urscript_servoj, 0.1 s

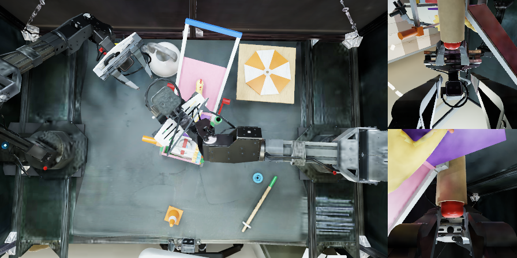R joints -3 14 -5 137 -49 -117, 129 78 227, 54 54 -64, -71 70 0, 26. L joints 62 17 18 -81 102 -54, 187 130 248, -70 -71 0, 71 -70 1, 38. Camera 11 3 855, 8 -1 -100, 1 -100 2
servoj([-0.0467, 0.2439, -0.0953, 2.3842, -0.8540, -2.0471]) # right
rq_move(147) # right
servoj([1.0784, 0.2937, 0.3213, -1.4071, 1.7763, -0.9356]) # left
rq_move(95) # left

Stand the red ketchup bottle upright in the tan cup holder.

servoj([-0.0504, 0.2324, -0.1334, 2.4162, -0.8858, -2.0933]) # right
rq_move(195) # right
servoj([1.0779, 0.2854, 0.3286, -1.4093, 1.7793, -0.9382]) # left
rq_move(93) # left
